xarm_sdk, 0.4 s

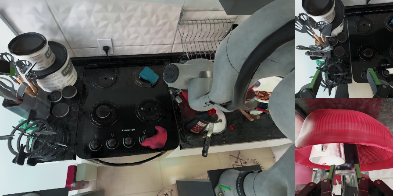R 491 -364 128, 30 -63 -72, 89 46 -4, 43. L 352 333 469, 49 0 -87, -3 -100 -1, 91. Camera 75 -15 790, 47 -9 -88, -10 -99 5
right.set_servo_cartesian([490.6, -364.3, 127.6, -176.7, 44.1, 119.9])
right.set_gripper_position(401)
left.set_servo_cartesian([351.6, 332.6, 468.6, -179.0, -29.1, -2.3])
left.set_gripper_position(850)

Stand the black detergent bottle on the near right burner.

right.set_servo_cartesian([431.2, -310.8, 207.2, -191.5, 35.4, 90.0])
right.set_gripper_position(564)
